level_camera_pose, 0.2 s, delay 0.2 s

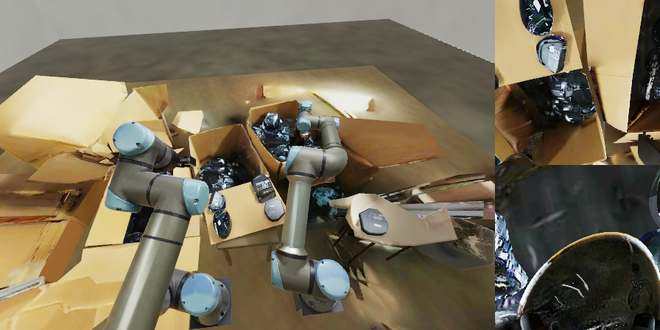R 323 935 1012, 0 100 0, -100 0 -9, 65. L -274 543 476, -4 87 48, -100 0 -8, 87. Camera 1306, -2 75 66, 100 3 0
R581734503500600500400500491065 L432636369496587548400500492087

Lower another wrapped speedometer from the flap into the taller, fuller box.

R581734503500600500400500491087 L432636369496587548400500492088
